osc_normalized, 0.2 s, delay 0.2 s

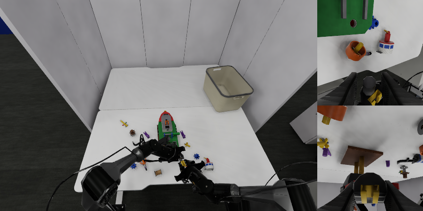R 203 -49 148, 69 32 -65, -42 91 0, 34. L 235 -32 154, 2 -66 -75, 10 -74 66, 30. Camera -45 70 929, 65 0 -76, -3 -100 -3

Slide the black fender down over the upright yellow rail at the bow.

[0.000, 0.000, 0.000, 0.000, 0.000, 0.000, 1.00, 0.000, 0.000, 0.000, 0.000, -0.014, -0.014, 1.00]
